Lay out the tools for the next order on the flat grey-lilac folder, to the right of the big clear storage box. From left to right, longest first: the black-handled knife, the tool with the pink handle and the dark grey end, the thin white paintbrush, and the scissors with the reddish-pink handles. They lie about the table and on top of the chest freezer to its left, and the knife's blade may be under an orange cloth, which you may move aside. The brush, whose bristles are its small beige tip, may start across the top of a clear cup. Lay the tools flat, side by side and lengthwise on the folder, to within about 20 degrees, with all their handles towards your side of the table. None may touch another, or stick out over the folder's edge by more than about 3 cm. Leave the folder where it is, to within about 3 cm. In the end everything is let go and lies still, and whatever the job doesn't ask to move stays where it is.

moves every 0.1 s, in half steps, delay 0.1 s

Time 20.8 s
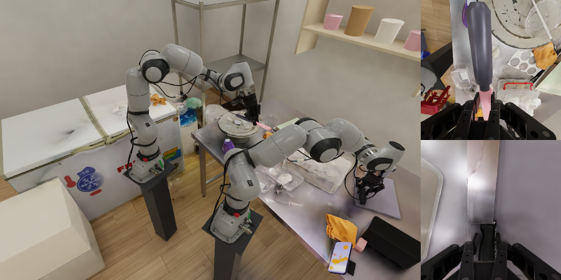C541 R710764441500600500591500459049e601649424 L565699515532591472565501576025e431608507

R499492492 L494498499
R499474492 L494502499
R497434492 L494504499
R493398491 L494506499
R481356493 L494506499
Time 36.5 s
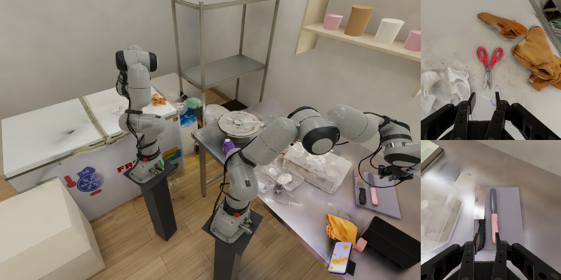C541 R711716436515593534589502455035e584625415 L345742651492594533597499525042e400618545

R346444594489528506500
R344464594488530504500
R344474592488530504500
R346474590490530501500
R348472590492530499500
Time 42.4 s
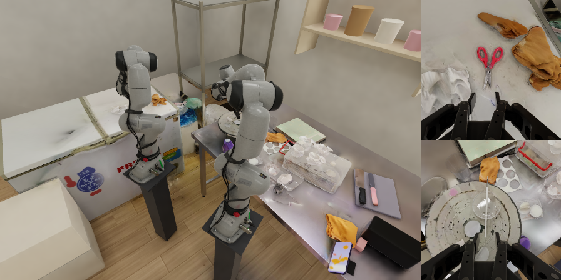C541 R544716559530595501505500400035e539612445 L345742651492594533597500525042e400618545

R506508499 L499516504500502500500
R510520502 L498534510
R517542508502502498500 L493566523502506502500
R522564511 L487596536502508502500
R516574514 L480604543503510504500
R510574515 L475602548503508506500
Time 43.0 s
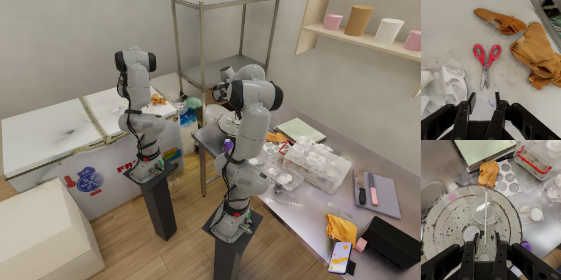C541 R548721559534594501503500400035e540613447 L346751652494594532598498522042e398621549

R502560514 L476578544503506506500
R498544512 L480556539505504503500
R493528509 L485538535505504503500
R491518509 L486530530505502503500
R491514509 L485526524505502503500
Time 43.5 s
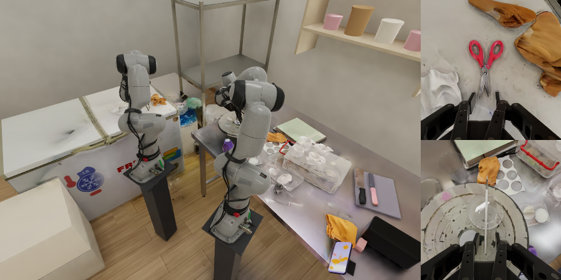C541 R549726560533594500503499400035e542615450 L345757654494595532598499521042e396626555

R491512509 L487526522
R493512509 L487526520
R493514509 L489526520
R493514509 L489526520
R495512509 L489526520
R493514509 L487526520
R495512509 L487526520
R493512509 L489524518
R493512509 L490520516
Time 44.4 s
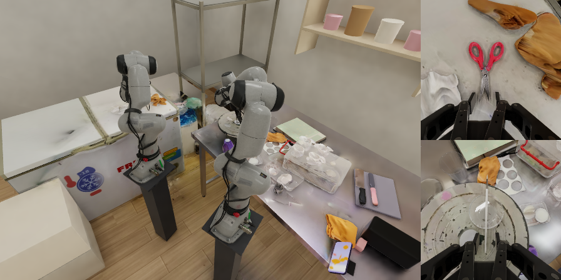C541 R549726560533594501503499400035e542615450 L345758655494594532598500520042e396627555

R493512509 L492516513
R493512509 L492514511
R493512509 L492514511
R495514507 L492516511
R496514503 L492516511
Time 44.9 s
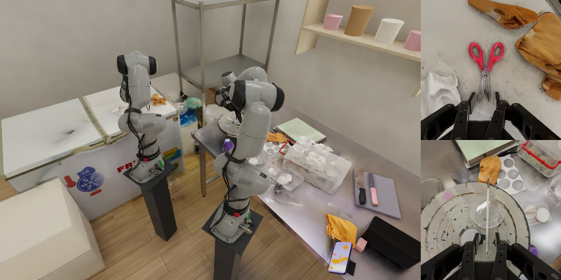C541 R549726561532595502504501400035e542615450 L344758656494594532598500520042e396627556

R498510500 L492516511
R500506500 L492516511
R500504500 L492516511
L493514509
L495512507
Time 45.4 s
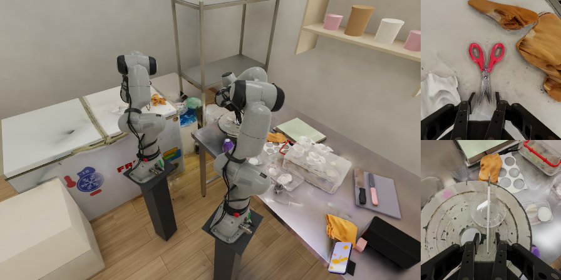C541 R548727561532595502504501400035e543615451 L344759656493594533598500520042e396628557

L497506507
hold
hold
hold
hold
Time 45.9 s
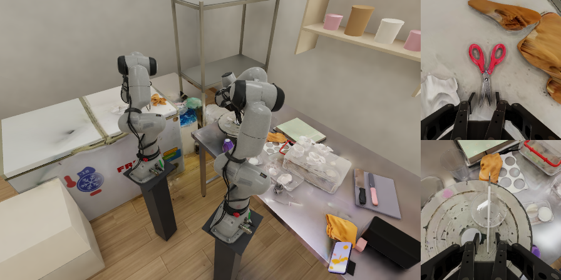C541 R548727561531595502504501400035e543615451 L343760657493594534598500520042e396629558

hold
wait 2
R500498498500500498485 L500500498500500500488
R500498498500500498485 L500500498500500500488
R500498498500500500470 L500500498500500500476
R500498498500500500483 L499502496500500500487
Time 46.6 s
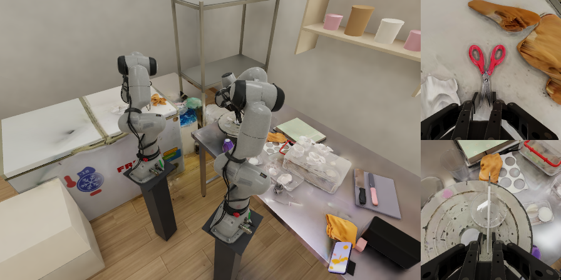C541 R549728561532595502504501400013e543615451 L343760658493594534598500520025e396629558

R498498498500500500481 L501502496500500500470
R498498498500500500494 L501504494500500498480
L501504494500500498480
L501504494498500500480
R498484498 L501490494
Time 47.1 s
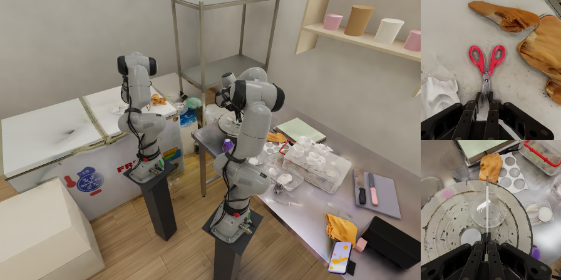C541 R549728561532595502504501400004e543615451 L343760658493594535598500520020e396629557

R498472498 L501478494
R498448498 L501454494
R498424498 L501430494
R497418494 L507420491
R494420489 L512418488
R491442483494498503496 L514436484
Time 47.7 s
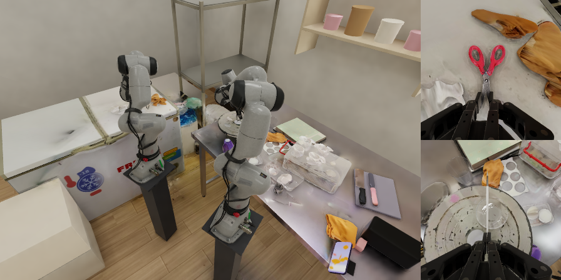C541 R549719563534594504503504400004e541614449 L342752660492593536598501518020e397627556

R491462483493498505496 L515456480497498496490
R491478483493498505496 L513474476495496497490
R491486483493498507496 L512482474495496497490
R490486485493498507496 L512484474493496497490
R490486485493498507496 L512484474495496497490
R492486485493498507496 L512484474495496497490
R492486485493498507496 L512482474496496499490
R492486485493498505496 L512482474496496499490
R492486485493498505496 L512482474496496499490
R492486485493498505496 L512482474496496499490
R492486485493498505496 L512482474496496499490
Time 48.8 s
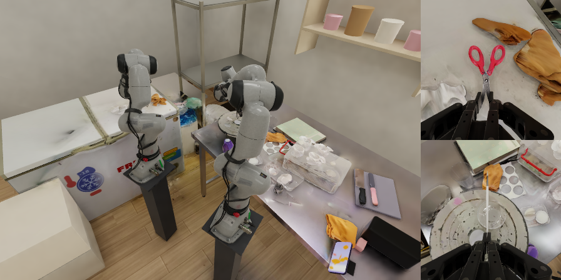C541 R549717563534594504503503400004e540613447 L342750660493593536598501518020e398625554

R492486485493498507496 L513482476
R492486489495500505496 L511484480
R495486493 L508488487
R497490494 L503494493
R495492495
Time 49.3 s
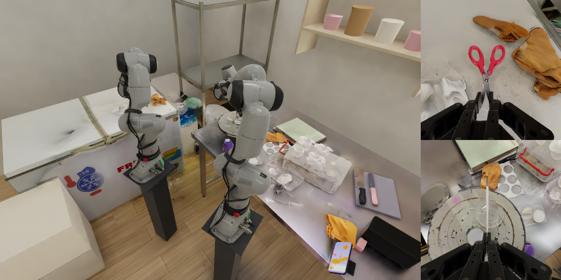C541 R549716562533594502504501400004e540613447 L344747657493594535598500520020e398623552

R495492495 L498504502
R495492495 L499504504
R495492495 L499504504
R497492496 L499504504
R500494498 L499504504
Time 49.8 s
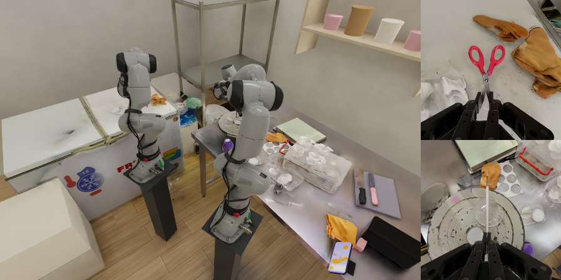C541 R548715561532595502503500400004e540613447 L344747657493594534598500520020e398622551

L499504504
L499504504
L497504505
L497504505
R517502491500496502496 L502488502498504500490
R532502483 L510472499496508501490
R565500464500490502496 L523434492494518503490
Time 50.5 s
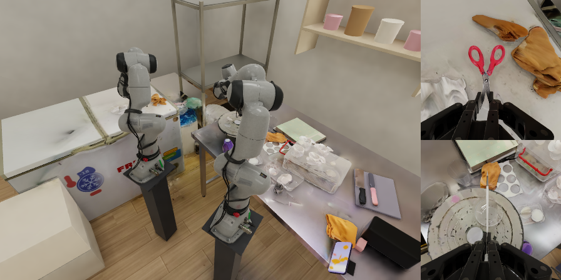C541 R550715560531595501505499400004e540611444 L344747656493594533598501517020e399620548

R591500448502486502496 L537398488494524503490
R623502429502482502496 L558362481492534503490
R643500414502480500496 L576340470490540503490
R653500404504478497496 L599340461490546503490
R653500400504478497496 L615348456490548503490
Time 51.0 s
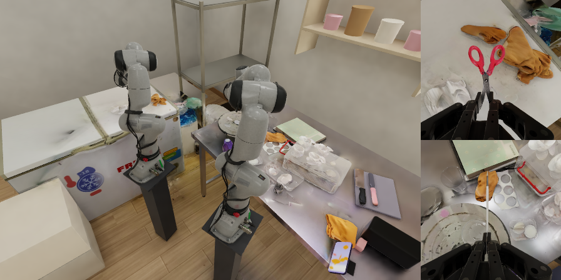C541 R571715550528596503516498401004e539608437 L353726654495596527600506497020e401614539

R649500399504476499496 L637374453490550503490
R645500399504476499496 L649394453490552501490
R643498402504476499496 L663426457492552501490
R643500402504476497496 L674448460492552501490
R641500402504476497496 L678470461492554501490
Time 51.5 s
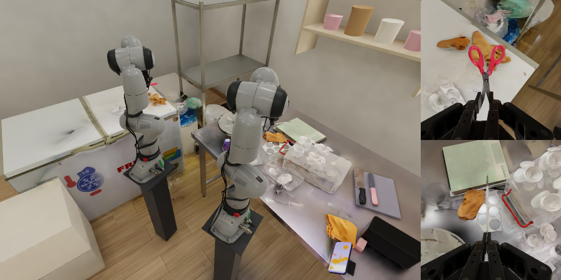C541 R604714530525596508533499406004e538605427 L384706646501598519593506464020e403606521

R639500402504476497496 L678482459494554501490
R637502403504476499496 L676486457494554501490
R637502403504476499496 L671486452494554501490
R637502403502476498496 L668484446496554499490
R637502403502476498496 L667482440496556499490
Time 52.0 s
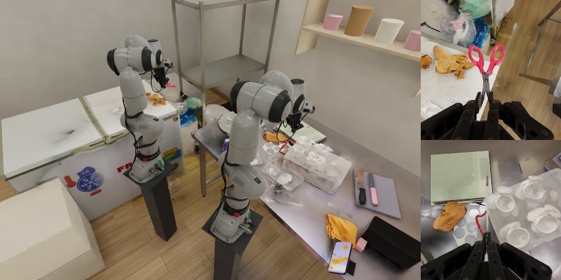C541 R629713513523597512546500411004e540605423 L415706639504599512580504440020e405605516

R637504405502476498496 L664480435495556497490
R640506408504476497496 L664480431495556497490
R644508412504476499496 L663480427497554494490
R651514413502476500496 L662482423497554492490
R653518412502476500496 L661482415497554490490
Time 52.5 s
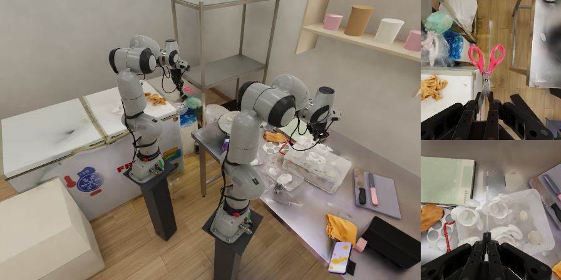C541 R653711492522596517560501420004e546605421 L446705626506600506558502418020e408604512

R652520410500476500496 L663482411494554489490
R652522406500476502496 L664482405494554487490
R651520402498476502496 L663482401494552485490
R651520400500476502496 L660482395493552483490
R653520398500478500496 L656482392493552483490
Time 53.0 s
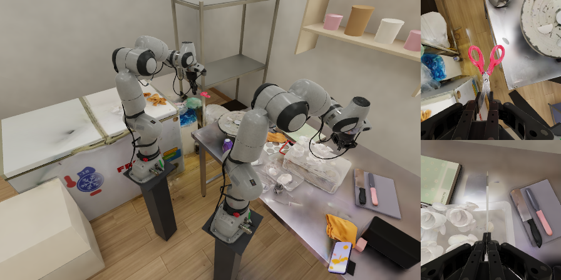C541 R678711471519596521572501431004e559609420 L475704609509600500531498405020e410604509

R650520396500478500496 L651482386495552482490
R650522393500478500496 L648482383495552482490
R649524391500476502496 L645480377495552482490
R651526388500476502496 L643480373495554481490
R653542388500478500496 L638480370495552481490
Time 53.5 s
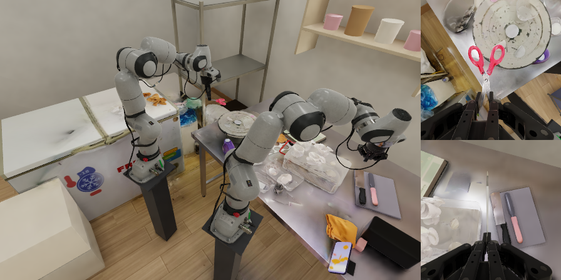C541 R704710447516595525583501444004e578620416 L504703585513599494497494400020e413604506

R653560390500478500496 L636478370495552479490
R642602408500480500496 L634478369495552479490
R630636424502482500496 L634476369496552476490
R606672452500488500496 L636476368496550476490
R583692473500492500496 L638478366496550476490
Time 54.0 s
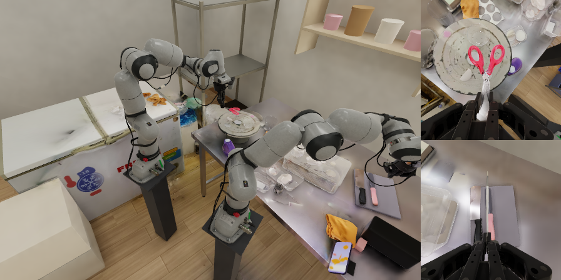C541 R724726430513595528589501455004e596638411 L524702558517598487468493406020e416604504

R558694497 L637480364496550474490
R546684509 L637482362496550474490
R534652513 L631486375494546477490
R528624510 L624490386495544479490
R523592505 L606492413493534481490
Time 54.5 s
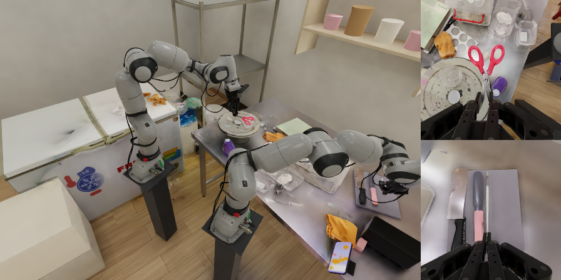C541 R728754431512595529590502456004e605655411 L541700533521596483443498418020e418604502

R521572503 L593494435493528483490
R518554501 L572494465492518485490
R516544502 L558492483492512487490
R514536502 L547490493492508489490
R514532502 L544490495492508489490
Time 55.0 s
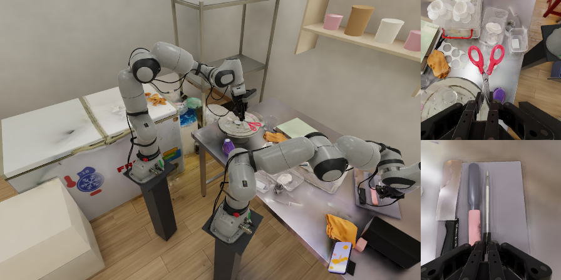C541 R729759431512595529590502456004e607659411 L547700527522596481437499422020e421605502

R512532500 L542490496492508489490
R512532500 L542490494492506489490
R510532500 L542490494492506489490
R510532500 L542490494492506489490
R510532500 L542490494492506489490
R510532500 L542490494492506489490
R510532500 L542492494492506489490
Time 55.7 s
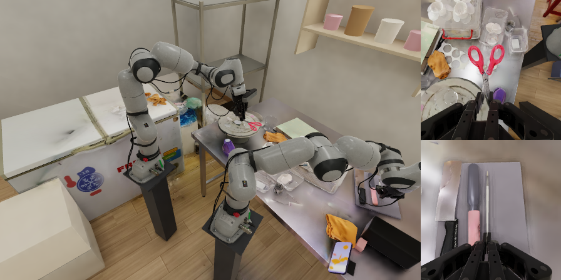C541 R730759431512595529590502456004e607660411 L547700527523595480437499423020e422605503

R510530500 L536494497493506491490
R508522501 L524498498495504495490
R506512501 L518498499
R504502501 L514498500
L512496500
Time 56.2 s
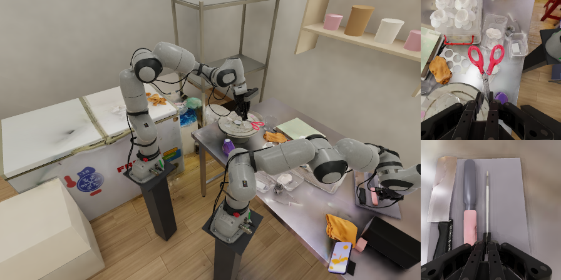C541 R731763431513595529590501456004e608663411 L550699526525594478436499424020e423605504

L512496498
L512498498
L512498498
L510498499
L510498499
R499502496 L510498499
R499502496 L510498499
R499502496 L510498499
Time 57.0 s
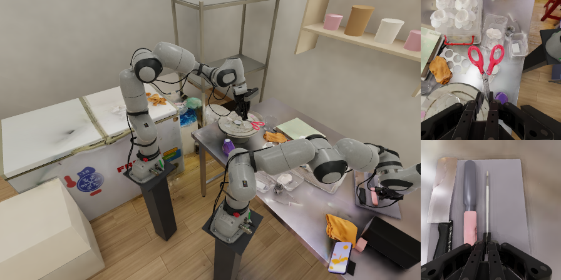C541 R731763432513595529590501456004e608663411 L551699526525594478435499424020e424605504

R499502496 L510498500
R499502496 L508498501
R499502496 L506500501
R499502496 L504500501
R499502496
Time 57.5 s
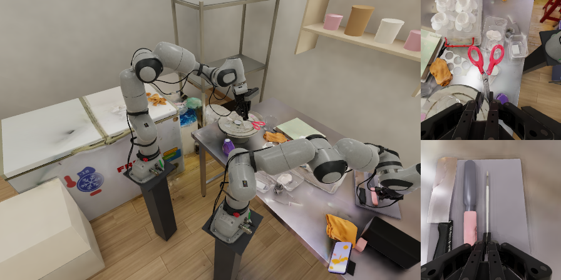C541 R731763432513595528590500456004e608663411 L552699526526594477435500424020e424605504

hold
hold
R500504498
R500506498
R500506498500500500514
R500506498500500500509
